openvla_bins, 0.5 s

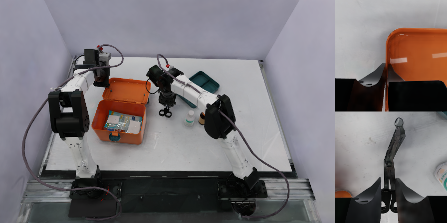R 4 -37 1035, 10 16 98, 96 25 -14, 16. L -301 -136 1054, 8 -8 99, 100 6 -7, 2. Camera 940, 3 -52 -85

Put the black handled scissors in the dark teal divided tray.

173 67 160 162 135 222 4 128 128 128 128 128 128 0
